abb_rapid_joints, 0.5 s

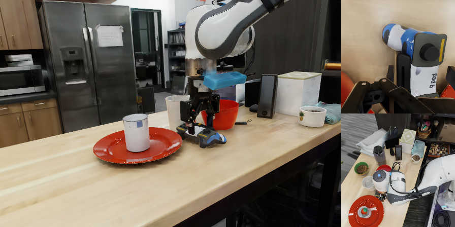R joints 13 -1 6 -124 1 125 15, 507 179 42, 0 0 -100, -7 100 0, 77. Camera 22 621 288, 79 -54 -28, -58 -82 -5
MoveAbsJ [13.4,-0.6,5.8,-123.9,1.2,124.9,14.7], vmax, fine, tool0;
g_MoveTo 77.2;

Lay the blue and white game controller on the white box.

MoveAbsJ [13.5,1.6,5.9,-124.1,0.7,127.1,14.6], vmax, fine, tool0;
g_MoveTo 27.4;
